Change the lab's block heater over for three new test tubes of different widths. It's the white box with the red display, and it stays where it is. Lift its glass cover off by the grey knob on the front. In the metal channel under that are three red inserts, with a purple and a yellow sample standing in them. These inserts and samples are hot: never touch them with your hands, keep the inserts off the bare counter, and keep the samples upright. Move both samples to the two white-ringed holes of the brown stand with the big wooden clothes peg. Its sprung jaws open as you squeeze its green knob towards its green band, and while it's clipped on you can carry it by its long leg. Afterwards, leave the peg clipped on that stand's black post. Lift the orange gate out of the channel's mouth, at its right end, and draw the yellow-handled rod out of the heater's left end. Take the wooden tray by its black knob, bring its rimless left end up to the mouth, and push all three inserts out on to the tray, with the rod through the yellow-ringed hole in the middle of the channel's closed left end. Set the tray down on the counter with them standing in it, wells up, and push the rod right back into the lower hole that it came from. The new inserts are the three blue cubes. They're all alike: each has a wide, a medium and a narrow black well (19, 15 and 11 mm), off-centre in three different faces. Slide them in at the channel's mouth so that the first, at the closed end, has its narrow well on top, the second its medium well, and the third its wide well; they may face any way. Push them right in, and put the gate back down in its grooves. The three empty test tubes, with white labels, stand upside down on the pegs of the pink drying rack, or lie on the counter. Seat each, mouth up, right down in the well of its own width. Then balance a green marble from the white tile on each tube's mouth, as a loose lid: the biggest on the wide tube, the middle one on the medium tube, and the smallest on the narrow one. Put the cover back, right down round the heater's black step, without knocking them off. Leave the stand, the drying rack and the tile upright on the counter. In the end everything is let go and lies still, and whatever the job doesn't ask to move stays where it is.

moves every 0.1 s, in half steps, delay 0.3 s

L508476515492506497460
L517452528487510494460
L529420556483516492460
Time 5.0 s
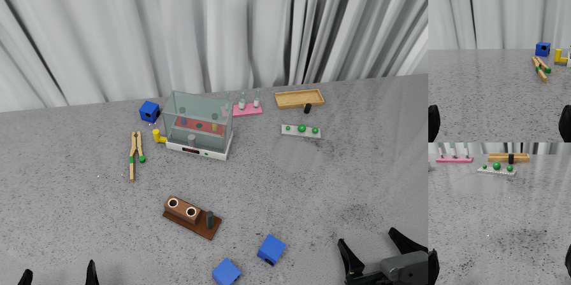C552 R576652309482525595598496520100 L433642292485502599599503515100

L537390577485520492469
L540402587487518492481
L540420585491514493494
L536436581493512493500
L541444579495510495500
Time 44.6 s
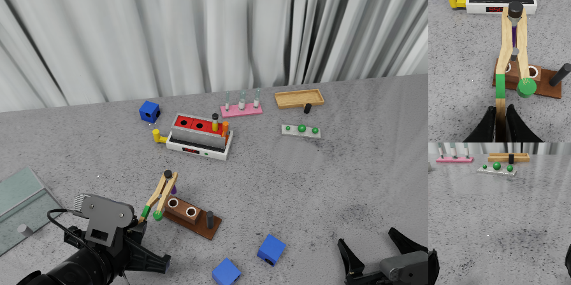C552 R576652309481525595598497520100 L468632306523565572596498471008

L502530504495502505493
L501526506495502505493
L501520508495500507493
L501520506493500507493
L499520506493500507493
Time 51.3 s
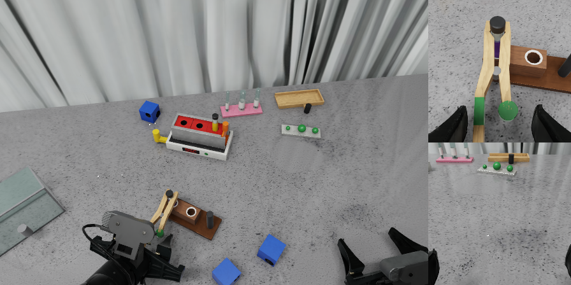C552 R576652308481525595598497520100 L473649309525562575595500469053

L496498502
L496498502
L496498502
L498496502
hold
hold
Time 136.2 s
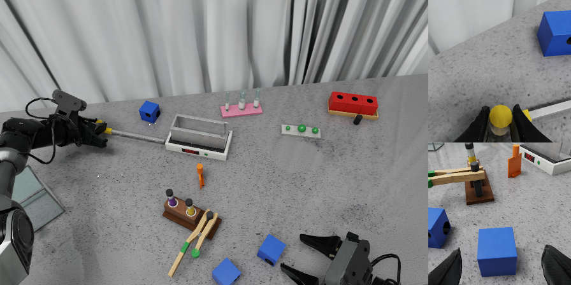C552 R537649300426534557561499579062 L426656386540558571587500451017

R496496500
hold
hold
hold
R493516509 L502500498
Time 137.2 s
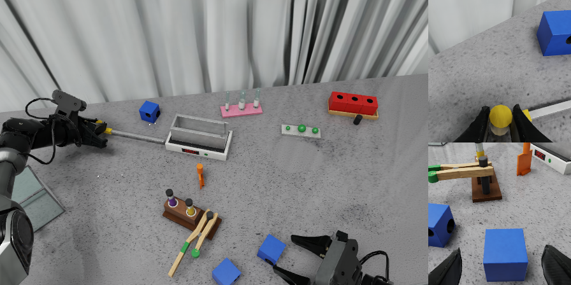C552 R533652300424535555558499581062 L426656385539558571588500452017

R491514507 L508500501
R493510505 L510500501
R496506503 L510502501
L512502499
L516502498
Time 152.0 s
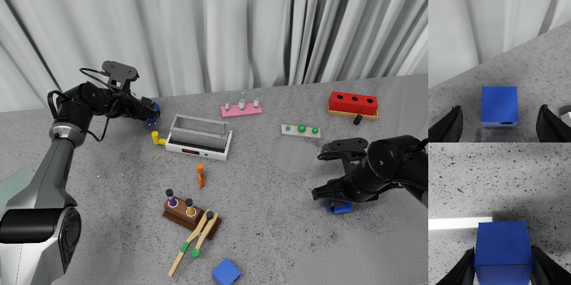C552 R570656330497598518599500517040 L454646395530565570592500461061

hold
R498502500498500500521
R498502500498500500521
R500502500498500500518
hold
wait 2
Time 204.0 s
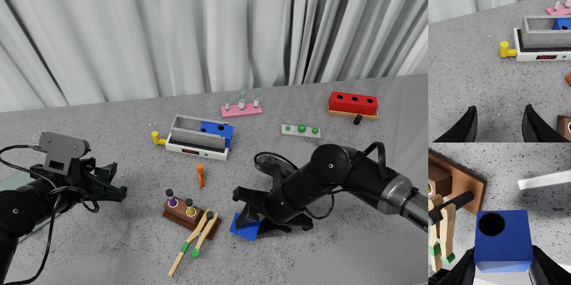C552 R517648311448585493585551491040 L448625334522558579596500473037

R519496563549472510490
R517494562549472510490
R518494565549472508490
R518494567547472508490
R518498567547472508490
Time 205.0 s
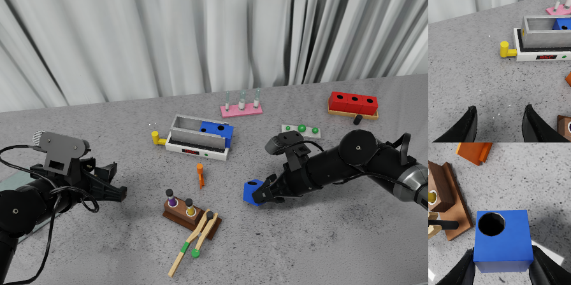C552 R526648330437577511568547557040 L448625334522558579596500473037

R508494582547474508490
R506492585545472508490
R501492589545474508490
R495490592543472509490
R489490587541472509490
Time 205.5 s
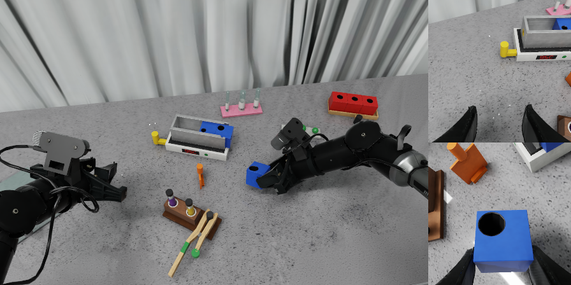C552 R528649342430570517550531581040 L448625334522558579596500473037

R490488567531480508490
R489486557525484507490
R488482551523486509490
R490480549521486509490
R491478543519490508490
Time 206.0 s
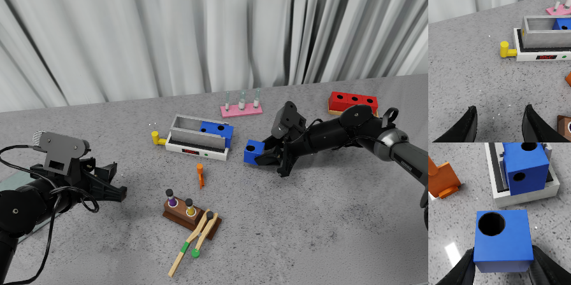C552 R527651359425564519533511594040 L448625334522558579596500473037

R492476535517492508490
R493476521513496508490
R497474512509498507490
R497472508507500507490
R497472508505502507490
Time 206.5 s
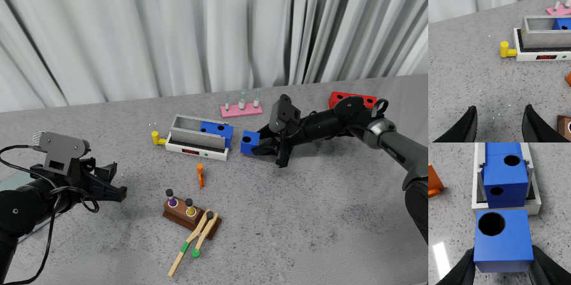C552 R526653367422560518523501597040 L448625334522558579596500473037

R497472506505502507490
R497472506505502507490
R497476506505502505490
R500480504
R494486503
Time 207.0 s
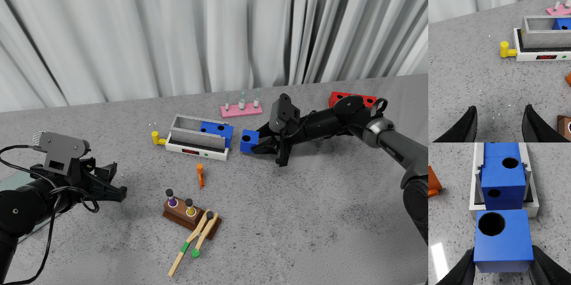C552 R526652367422559518523501597040 L448625334522558579596500473037

R490492503
R483498504
R479502504
R477506505
R483508506
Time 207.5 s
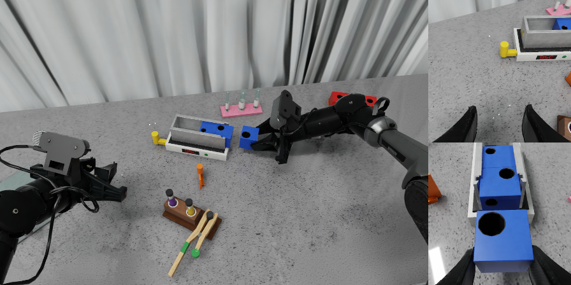C552 R525650368421558519523500597040 L448625334522558579596500473037

R489510507
R495512505
R497512506
R497514506
R497512506
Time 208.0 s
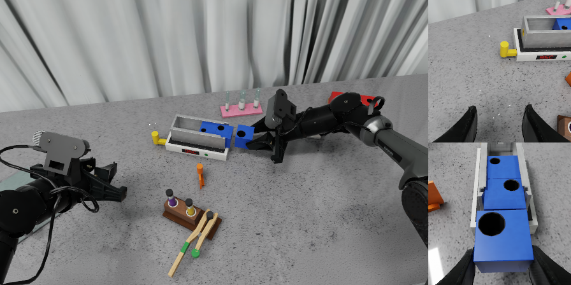C552 R522649368420557519522498598040 L448625334522558579596500473037

R498510504
R498506502
hold
hold
hold
hold
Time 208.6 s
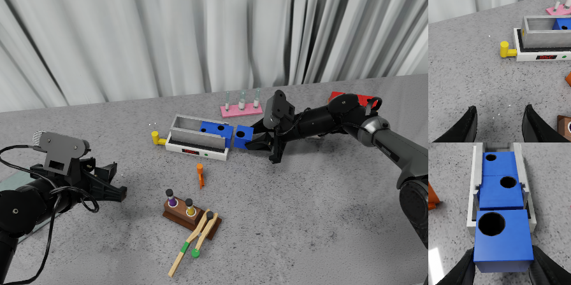C552 R522650369421558520523499597040 L448625334522558579596500473037

R490502503
R479502506498498502490
R473502507
R473500507
R481500504
R483498504
R485498504
R485498504
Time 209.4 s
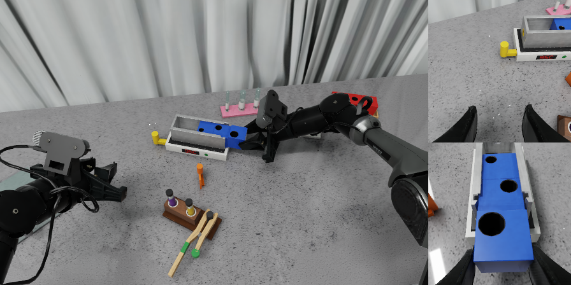C552 R518651370420558518523500597040 L448625334522558579596500473037

R490496503
R496496503
R498502502
R498508502
R498506500
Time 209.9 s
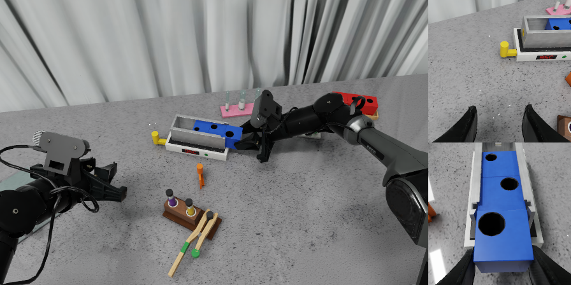C552 R515652370420558518523501597040 L448625334522558579596500473037

R498504500
R500504500
R502504500
R502504498
R502504498
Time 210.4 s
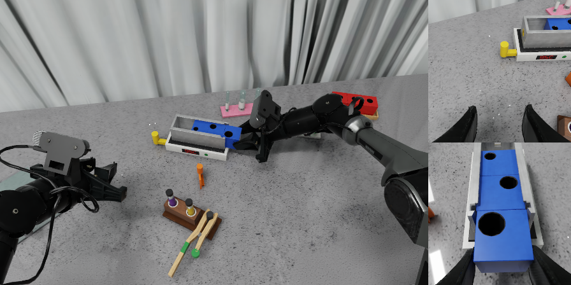C552 R515652371420557518523501597040 L448625334522558579596500473037

R500504498
hold
hold
hold
hold
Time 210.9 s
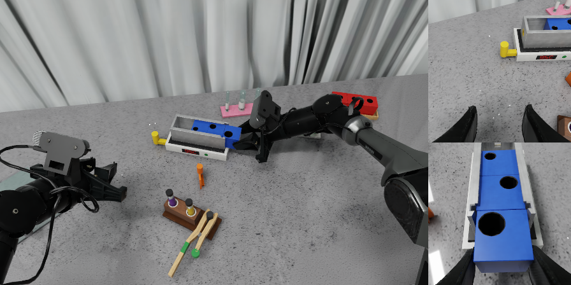C552 R515653371420557518522500597040 L448625334522558579596500473037

hold
R498504500
R496504500
R490504501
R485504504
R487504506
R483502506
R483502506
R483502506
R487500506
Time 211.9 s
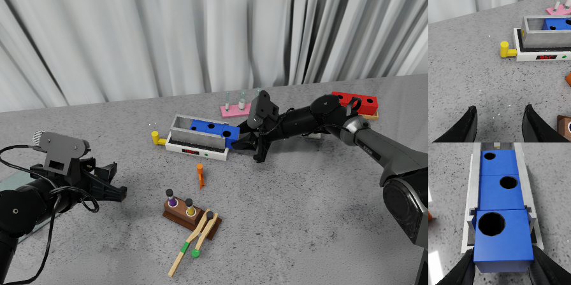C552 R513653371420557519523500597040 L448625334522558579596500473037

R491498507
R493500505
R496500503
R498500504
hold
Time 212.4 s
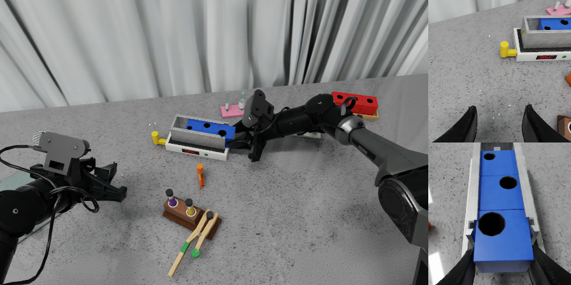C552 R511652372420557519524500597040 L448625334522558579596500473037

hold
hold
hold
hold
hold
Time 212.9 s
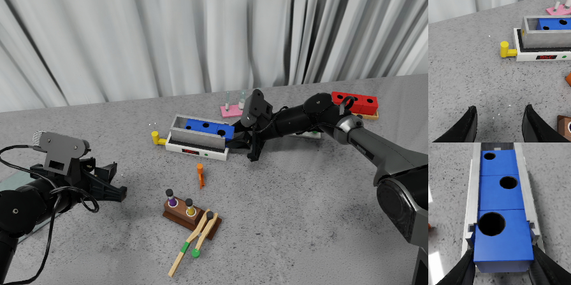C552 R510652372420557519523500597040 L448625334522558579596500473037

hold
R500500500500500500514
R500500500500500500514
R500500500500500500511
R498494500
R500490500
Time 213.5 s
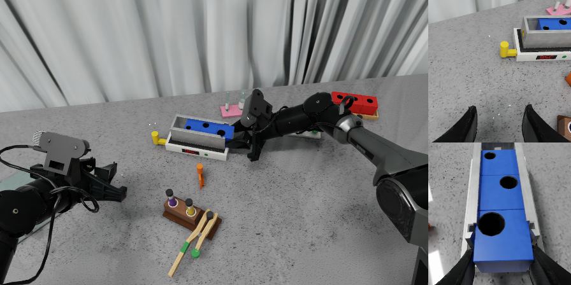C552 R510653372420558518523500597046 L448625334522558579596500473037

R500490500
R517492496
R533494492
R548494490
R556496487
R540496489
R521496491
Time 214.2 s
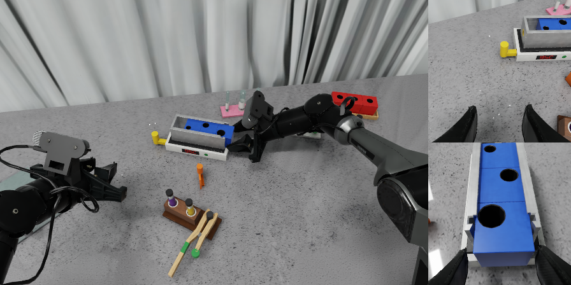C552 R512654371421558519523500597052 L448625334522558579596500473037

R507496491498498502460
R503496490498498504460
R501496490498498504472
R503496492498498502491
R502498496
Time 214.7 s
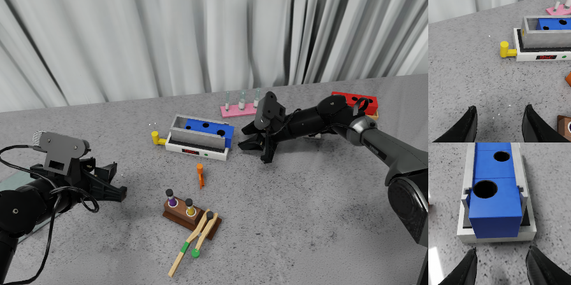C552 R518654371421558519523499597017 L448625334522558579596500473037

hold
hold
hold
R486500502
R471500507
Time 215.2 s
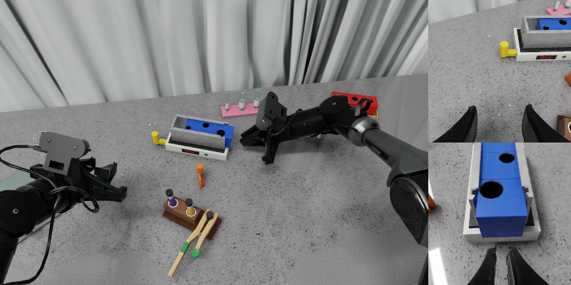C552 R518653370420558518522500598007 L448625334522558579596500473037

R461500509
R460502513
R468510512
R474512513
R480510514
R478510513
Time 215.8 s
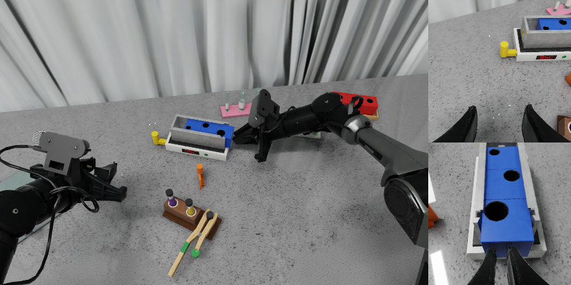C552 R513651370419557517521501598007 L448625334522558579596500473037

R480508512
R480508512
R480508512
R480508514
R484508512
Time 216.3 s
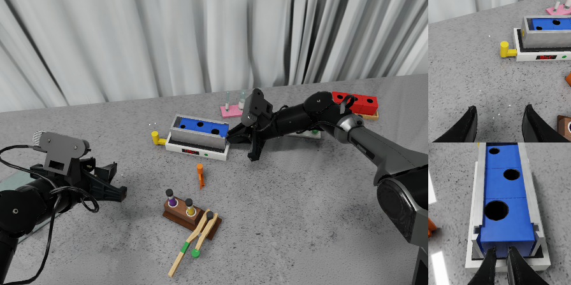C552 R510652371420557517522501598007 L448625334522558579596500473037

R491508511
R493508509
R495508511
R495508511
R495508509
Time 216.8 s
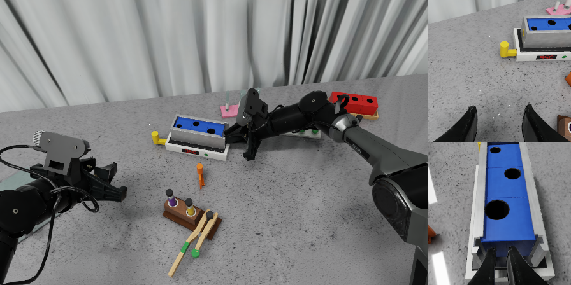C552 R508652371420557517521502598007 L448625334522558579596500473037

R495506507
R497502506
hold
hold
hold
hold
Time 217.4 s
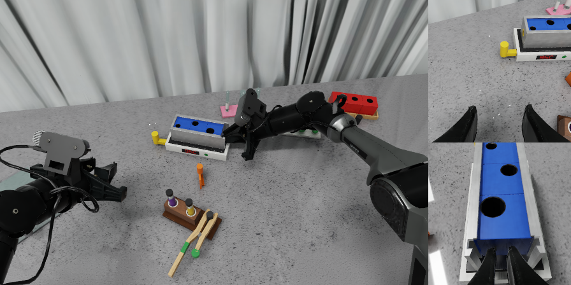C552 R507653372420558518522500598007 L448625334522558579596500473037

R523500497
R545500491
R566500484
R579494481
R552478454498498500525
R523468426497498496525
R502472436495496495513
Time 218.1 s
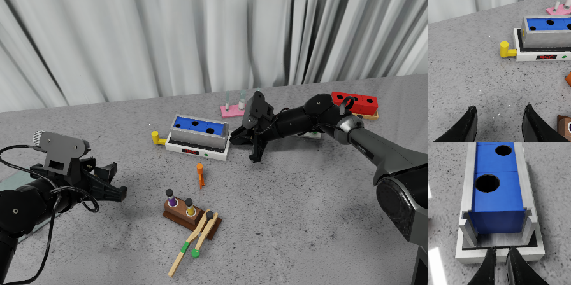C552 R516655372422559519524499597007 L448625334522558579596500473037

R494474431493498491500
R491480424491498489500
R490480416490500487500
R475480420492502485500
R465484427492506483500
